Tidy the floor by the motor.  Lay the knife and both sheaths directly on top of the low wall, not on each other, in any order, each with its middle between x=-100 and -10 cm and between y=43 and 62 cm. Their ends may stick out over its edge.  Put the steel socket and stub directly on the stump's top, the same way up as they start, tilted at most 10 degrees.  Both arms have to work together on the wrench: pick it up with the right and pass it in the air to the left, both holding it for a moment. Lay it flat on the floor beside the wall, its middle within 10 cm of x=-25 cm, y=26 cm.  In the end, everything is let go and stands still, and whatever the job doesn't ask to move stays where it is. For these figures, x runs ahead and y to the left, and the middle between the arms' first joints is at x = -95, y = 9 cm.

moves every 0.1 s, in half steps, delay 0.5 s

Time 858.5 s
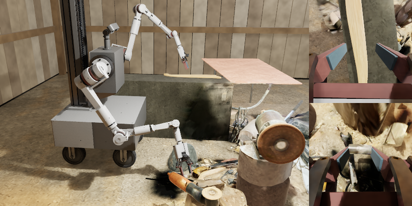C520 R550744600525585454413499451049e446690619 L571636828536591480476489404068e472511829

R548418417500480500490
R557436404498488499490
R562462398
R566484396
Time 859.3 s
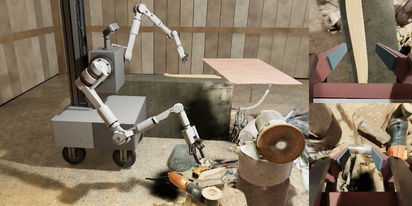C520 R568707571539585465434499425049e458677595 L571636828536591480476489404068e472511829

R556520414
R543542432
R532550456
R521556473
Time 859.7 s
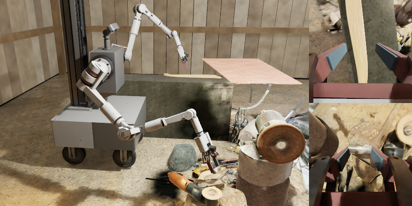C520 R584709545539585465434499425049e470665588 L571636828536591480476489404068e472511829

R513556485
R508554494
R507548495
R505546497
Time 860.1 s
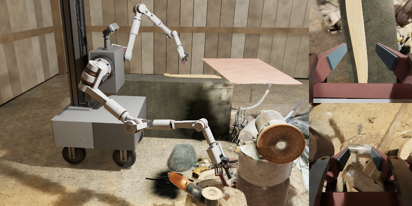C520 R593716533539585465433500426049e477656586 L571636828536591480476489404068e472511829

R504532498
R501520498
R503506500
hold
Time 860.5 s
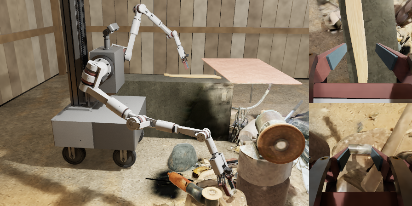C520 R595729530539585465433500426049e481651587 L571636828536591480476489404068e472511829

hold
hold
R500500500500500500518
R500500500500500500518
